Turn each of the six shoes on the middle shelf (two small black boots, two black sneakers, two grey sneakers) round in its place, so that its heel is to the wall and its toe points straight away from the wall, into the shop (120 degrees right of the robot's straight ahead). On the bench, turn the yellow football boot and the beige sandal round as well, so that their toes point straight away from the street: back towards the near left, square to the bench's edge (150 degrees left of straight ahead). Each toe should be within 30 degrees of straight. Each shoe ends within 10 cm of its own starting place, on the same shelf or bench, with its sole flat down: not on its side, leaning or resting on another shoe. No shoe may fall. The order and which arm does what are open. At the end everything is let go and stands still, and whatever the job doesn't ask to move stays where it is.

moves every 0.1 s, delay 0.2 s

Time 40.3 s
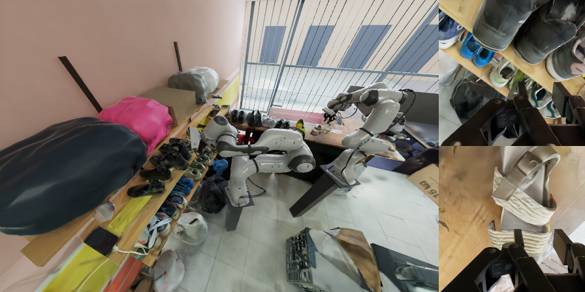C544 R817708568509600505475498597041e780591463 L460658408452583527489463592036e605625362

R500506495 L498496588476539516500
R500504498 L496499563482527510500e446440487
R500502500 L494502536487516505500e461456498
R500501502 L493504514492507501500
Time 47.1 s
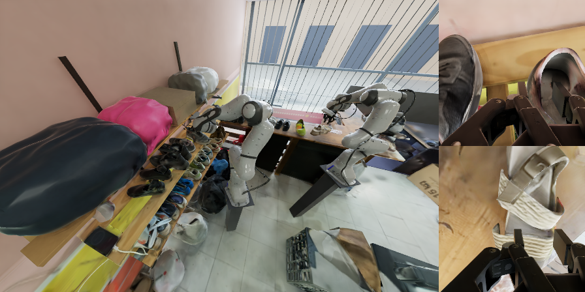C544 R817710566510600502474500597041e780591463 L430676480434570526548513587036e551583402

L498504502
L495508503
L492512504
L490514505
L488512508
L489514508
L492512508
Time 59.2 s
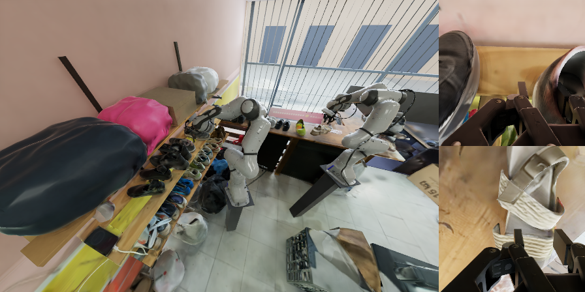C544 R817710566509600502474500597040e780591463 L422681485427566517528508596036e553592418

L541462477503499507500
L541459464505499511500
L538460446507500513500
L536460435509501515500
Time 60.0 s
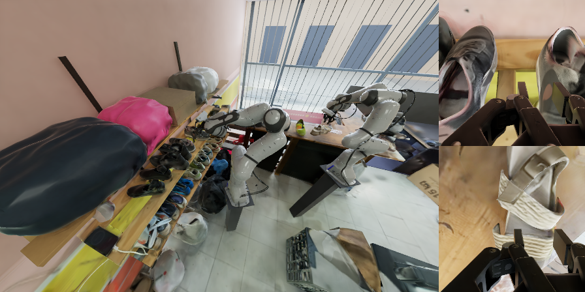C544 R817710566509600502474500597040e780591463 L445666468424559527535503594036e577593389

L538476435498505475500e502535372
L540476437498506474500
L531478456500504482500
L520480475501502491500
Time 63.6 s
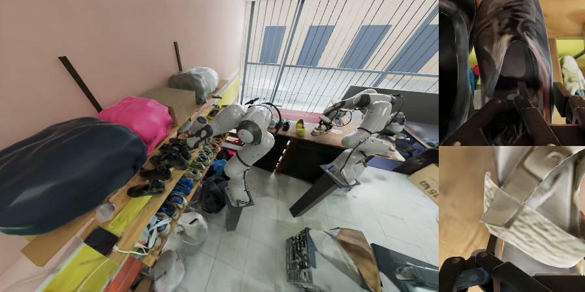C544 R820736567501600499476501597089e787603475 L431682451454583533543488589036e539578366

R502505506 L502501506
R502504505 L502500506
R501503503 L502500505e494500495
L502500503
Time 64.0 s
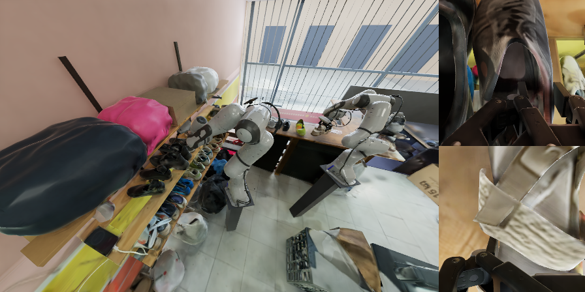C544 R820737568500600499475501597089e788604476 L431682451454583533543488589036e537578367

L502500502
R498499500
R498499499
R499499499
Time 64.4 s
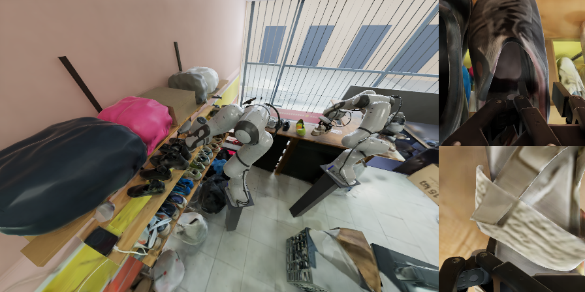C544 R821738569500600500475500597089e788605477 L431683453454582534543486589036e536578366

R499499499
R499499499
R499499499
R499499499
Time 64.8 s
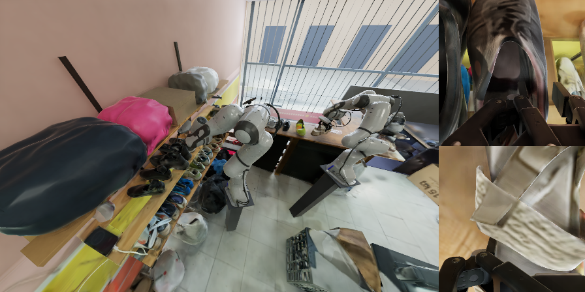C544 R820738569500600500475500597089e788605477 L431683453454582534543486589036e536578366

R499499499
R499499499
R500499499500500500460 L499500499500500500464
R500499498500500500460 L499500499500500500464
R500499498500500500460 L500500499500500500467
R500500498500500500460 L500500500500500500477
R500499498500500500460 L500500500500501500486
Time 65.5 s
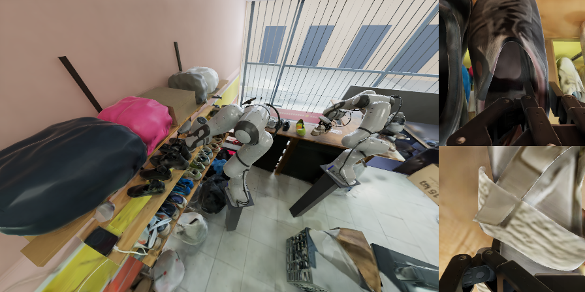C544 R820738569500600500475500597081e788605477 L431683453454582534542486590019e536578366

R500499498500500500460 L500500500500501500493
R500499498 L500499500500501500494
R500499498 L500499500500501500494
R500499498
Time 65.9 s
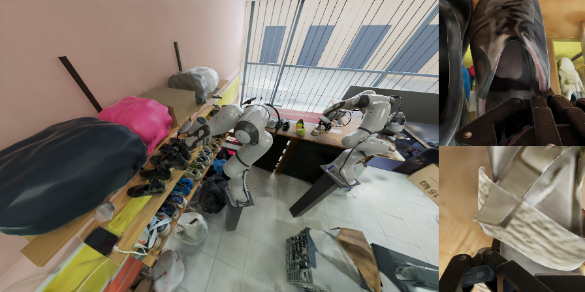C544 R820738569500600500475500597081e788605477 L431683452454582534542486590006e536578366

R500499498
hold
hold
hold
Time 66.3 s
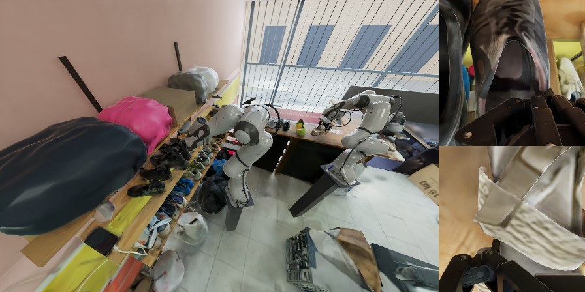C544 R820738569499600500475500597081e788605477 L431683452454582535542486590006e536578366

hold
hold
hold
hold
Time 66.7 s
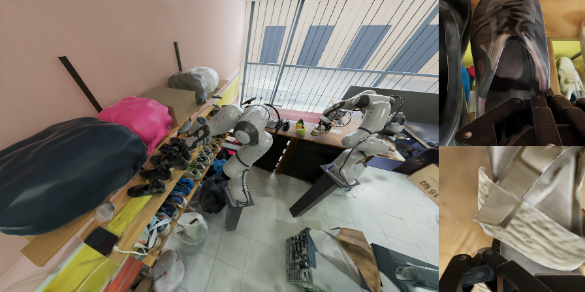C544 R820738569499600500475500597081e788605477 L431683453455582535543486589006e536578365

hold
hold
hold
R501478501 L515494494498499496494
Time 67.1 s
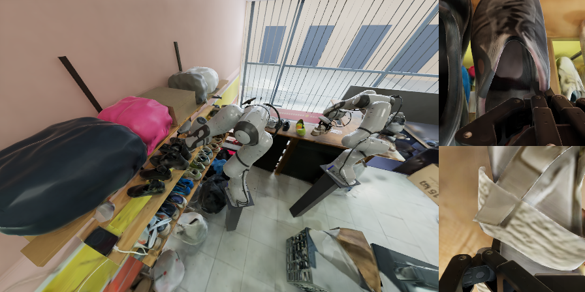C544 R820738568499600500475500597081e788605477 L431683453455582535543486589006e536578365

R501456501 L530489489496500492494
R501435500500496500490 L551489487493499485494
R500421498499491500490 L567489488492498481494
R499427495499473500490 L579493488491497479494
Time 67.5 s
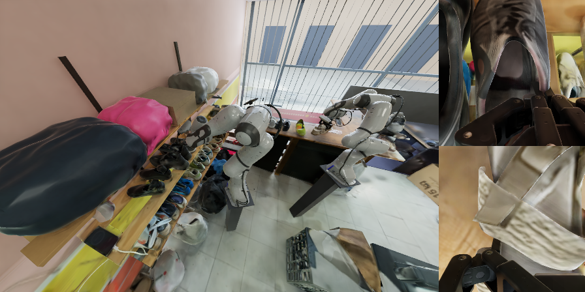C544 R820733569500600501474499597081e788603475 L434682451458585532542487590006e538579362

R499439494499457500490 L584496488491496478494e521520450
R499461493499445500490 L585498483492495480494e520523450
R501478493498439500490 L586501477493495480494
R502490493498436499490 L589496471493495482494
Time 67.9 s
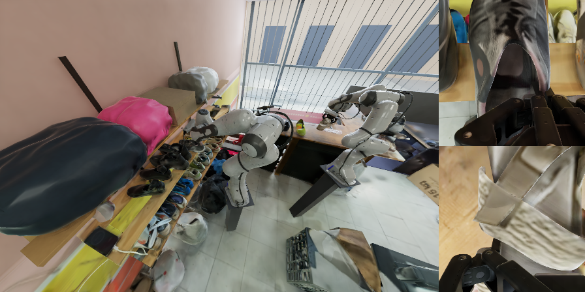C544 R820712569499600501448499586081e785595466 L455680448477595523538486591006e545584349

R503495494498435498490 L590489466494495484494
R503497495499435498490 L586474469495489488494
R502496495499435498490 L580460474497482491494
R503495495499435498490 L549457493497462494494
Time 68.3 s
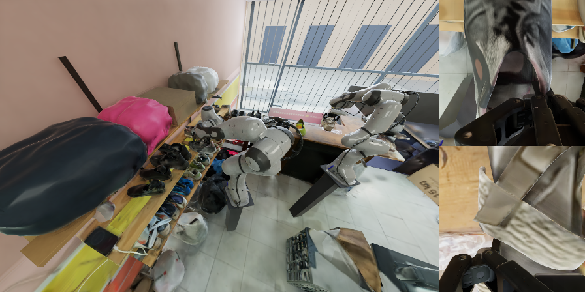C544 R819708567498600501407498537081e786593463 L480678442497599516534486593006e550591336

R503494495499435498490 L520459510496446495494e532499519
R503495495500435498490 L491468521494434496494e526476551
R503495495500434498490 L472477526491428495494
R504496495500434498490 L460488525489426495494
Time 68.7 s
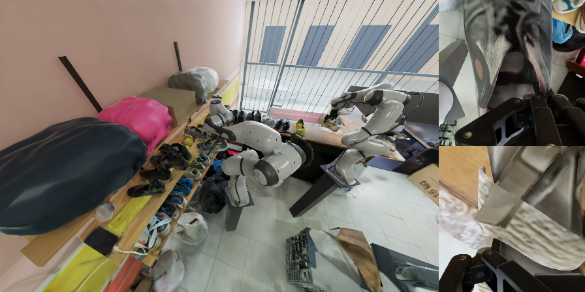C544 R819708566498600500404498472081e788592462 L497667440503599516501484599006e559599329

R504496496500434498490e502498495 L455494524488425495494
R504496497500435498490e501498496 L453499520489424497494
R504496497500435498490 L453500517490424499494
R504497497500435498490 L454502510493424503494
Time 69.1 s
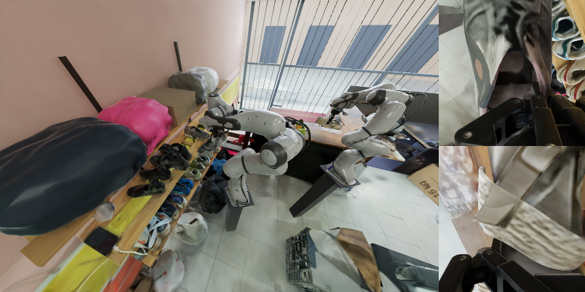C544 R819708564498600500443499418081e789592460 L489662446499599511436491576006e565592345

R504497497501435498490 L455502504495425506494
R504499497501435498490 L457503496499425510494
R504500497501435498490 L459503490502426514494e526506543
R504504498501435498490 L463504483506427517494e539516536
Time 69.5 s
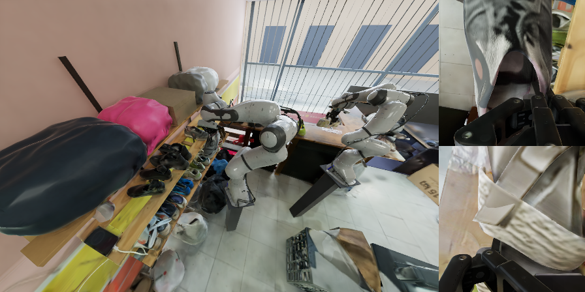C544 R819708563498600499506500400081e790592459 L478663448494600502401493515006e567587361

R504507499502435498490 L468505478510427520494
R504524501502444499490 L474507471515428521494
R504541503502453499490 L479508465519429523494
R504556507502471499490 L467512472522444526494
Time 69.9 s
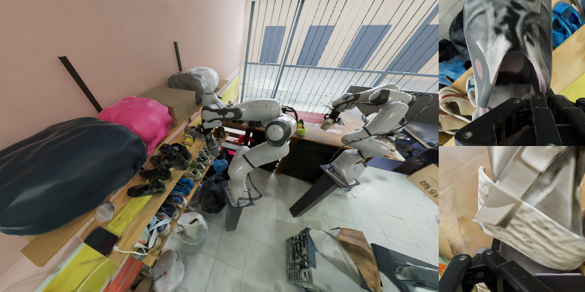C544 R819710560499600498566499425081e792592458 L469664445481598499417483447006e574589370

R503565510503484500490 L454516481522457529494
R503559512503493500490e537532520 L442516493519472529494
R505551513503496500490e536531517 L435515502517482526494e497498539
R506538514503499500490 L434511509514487520494
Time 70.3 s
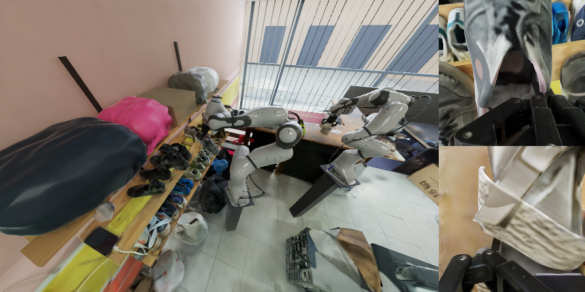C544 R818724558500600497586499449081e796595461 L460667441459591505457485411006e587598375

R505528516504502500490 L435508514512490513494
R503515518504503500490 L437508519511491508494
R503507518503503500490e519515502 L436508523511492506494
R503502518503503499490e519513500 L435506527512492507494
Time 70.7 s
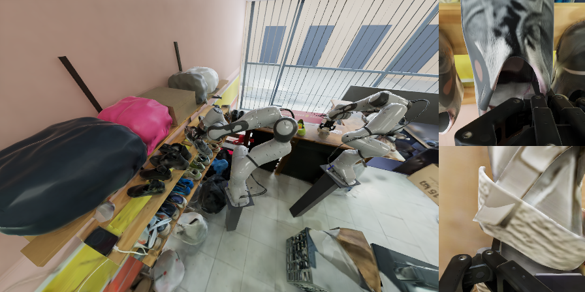C544 R819736557499600497588499453081e803601464 L444670442441580511469489406006e584596385

R504501516503503500490 L435505529513493508494
R504501514502503500490 L440505530514493509494
R505501514502503500490 L445506529513494509494
R503501512 L459510526511495506494
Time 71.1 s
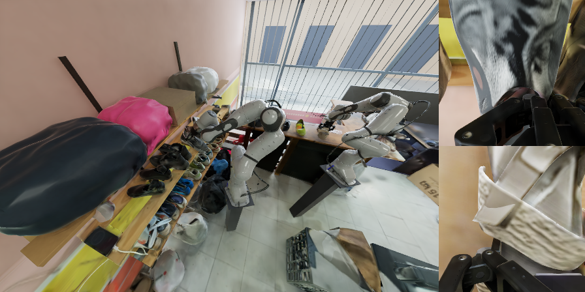C544 R819737558500600499588500453081e806603464 L428672447434574513474494404006e569588395

R501501508e514510499 L470513522509496504494
R500501504e514508497 L481516518508497501494
L488517516507498500494
L492513512506498500493
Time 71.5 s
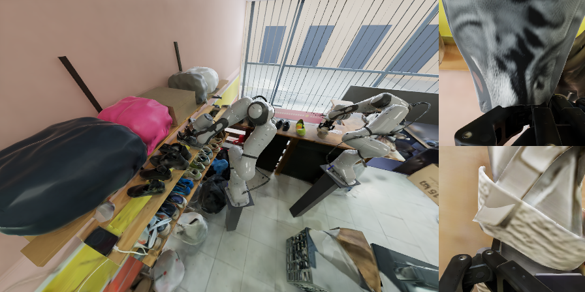C544 R820737561500600500587500451081e809605464 L418675452429569515477498403006e556585403

R500500498 L494510509505498500493
R498499498 L495507507505498499493
R498499498 L495506506505498500493
R499499498 L496505506505498499493
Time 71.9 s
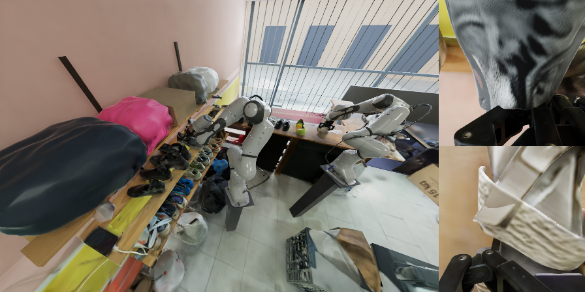C544 R820737562499600500587501450081e811607463 L417677454429569516477499403007e552585406

R500500498 L496505506505498500493
R500500498 L496504505505498499493
R500500498 L496504505505498500493
R500500498 L497503504505498500493
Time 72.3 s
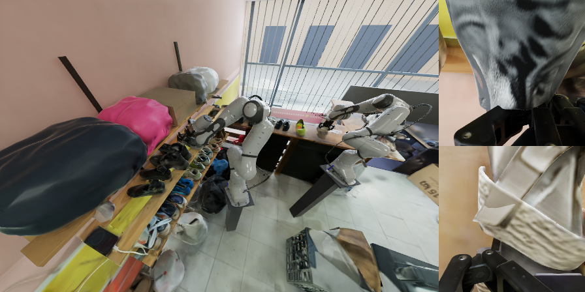C544 R820737562499600500587501451081e811607463 L416678454429569516477499403007e551585406

R500500498 L497503504505498500493
R500500498 L497502504504498500493
R500500498 L497502504504498500493
L497502504504498500493
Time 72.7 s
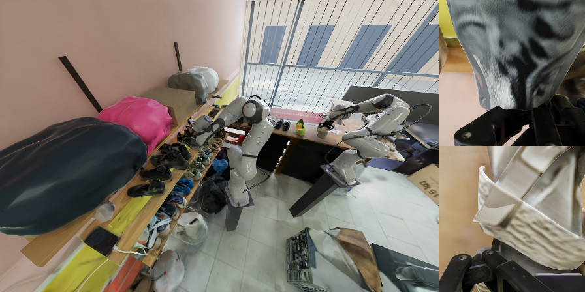C544 R820737562500600500587500451081e811607463 L416678454429569517477500403008e551585406

L497502503504498500493
L498501503504498500493
L498501503504498500492
L498501503503498500492
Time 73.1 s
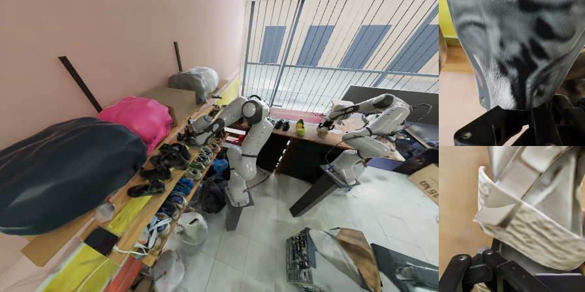C544 R820737562500600500587500451081e811606463 L416678454429569517477500403008e550585406

L498501503503498500492
L498501503503498500492
L498500503503498500492
R501498501 L499500503503499500492
R501498501 L499500503503499500492
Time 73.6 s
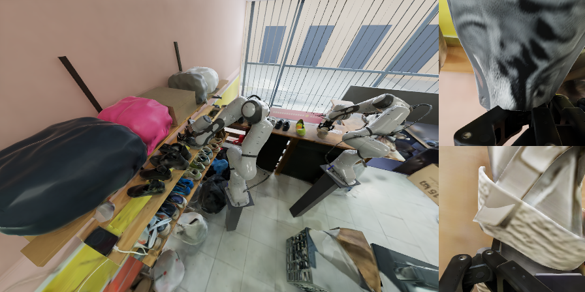C544 R819738561500600500587500451081e811606463 L416678454429569517478501403008e550585406

R501498501 L499500503503499500492
R501499501 L499500503503499500492
L499500503
L500500503
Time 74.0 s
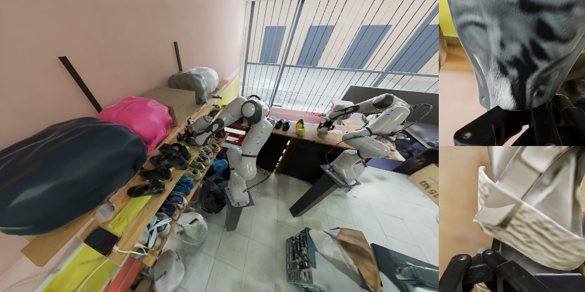C544 R820737561500600500587500451081e811606463 L416678454429568517478502402008e549585406

L501500503
L501500503
L501500502
L501500502
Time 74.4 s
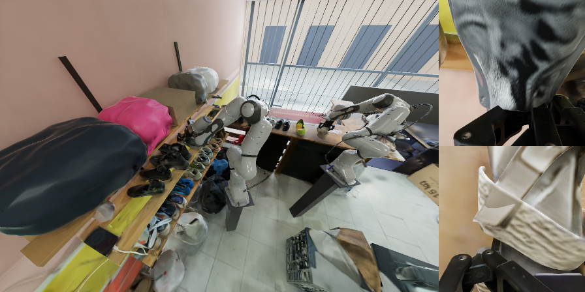C544 R820737561500600500587500451081e811606463 L415679454429568518479503402008e548584406

L501500502
L501500502
hold
R499500501500500500514 L501500501500500499528
R499500501500500500508 L501500500500500499528
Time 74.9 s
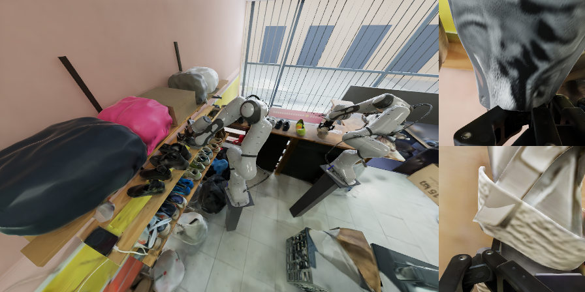C544 R820737561500600500587500450081e811606463 L415678455429568518479503402008e548584406

R500500501500500500508 L501501500499500499527
L501500497498500500518
L501501496498500500510
R499502500 L500501495
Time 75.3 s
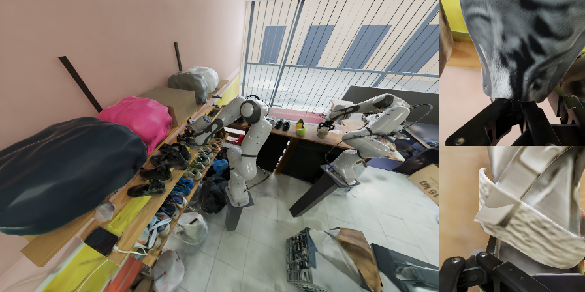C544 R820737561500600500587500450089e811606463 L415678456429568519479505402030e548584406

R498502500 L500501495
R498502500 L500501495
R499502499 L500500495
R499502499 L500500495
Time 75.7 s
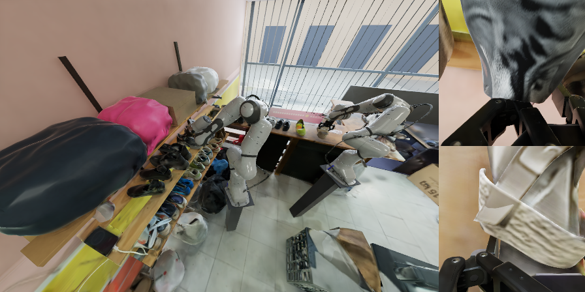C544 R820737562500600500587500451089e811606463 L416679456429568519479505402036e548584406

L500499496
L500499496
L500499496
R500489501 L507493495499500501500
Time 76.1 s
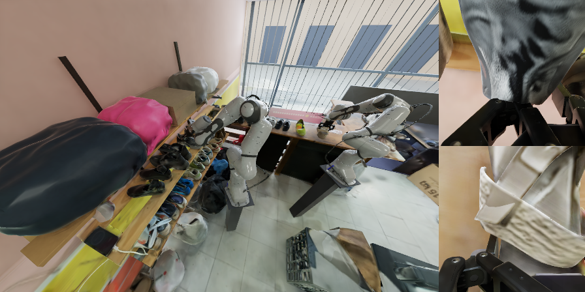C544 R820737561500600500587500451089e811606463 L416679456429568518479504402036e548584406

R500477501 L514486494500500502500
R500457501 L525476494501500506500
R500439500 L535468494502500509500
R491427497e483469472 L544462489503499514500
